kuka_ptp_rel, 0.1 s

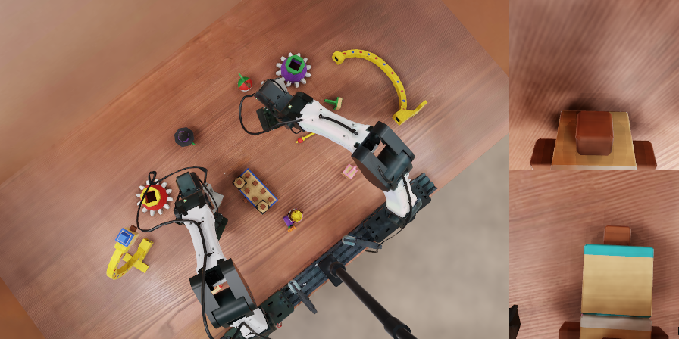R joints 13 120 83 -39 6 28, 432 -162 36, 24 -5 -97, -27 -96 -2, 87. L joints -13 117 72 -56 -12 48, 311 215 23, -13 23 -96, -87 -49 0, 87. Camera 253 65 1273, 7 -6 -100, -61 -79 0

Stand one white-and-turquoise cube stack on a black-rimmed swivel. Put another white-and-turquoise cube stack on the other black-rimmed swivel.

R: PTP_REL {A1 0.01, A2 0.03, A3 0.03, A4 -0.09, A5 0.06, A6 0.19}
R: GRIP(87.3)
L: GRIP(87.0)
